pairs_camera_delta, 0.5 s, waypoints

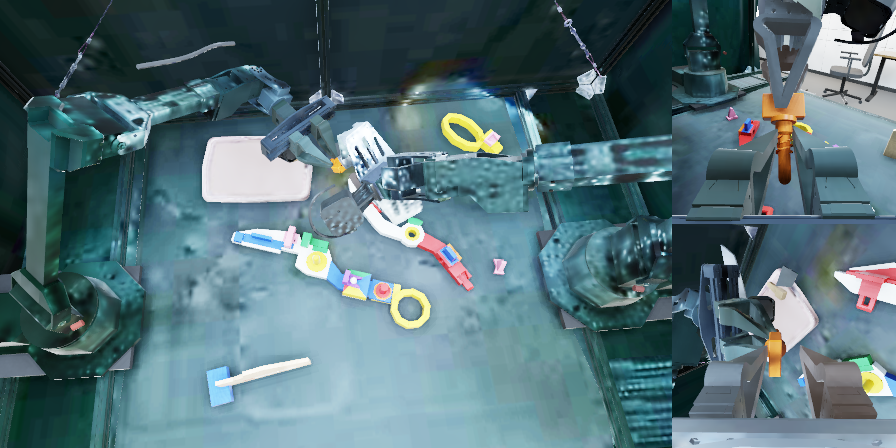R 21 -89 691, -50 -15 85, 50 76 42, 30. L -6 -107 718, 68 71 -20, -73 61 -32, 13. Camera 795, -1 -37 -93

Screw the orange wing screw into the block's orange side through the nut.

R: position x=-5 y=-3 z=-7 rotation rx=-0.7 ry=-1.3 rz=+1.0 grip=-1 | L: position x=+0 y=+0 z=+0 rotation rx=-0.1 ry=-0.1 rz=+0.0 grip=-13
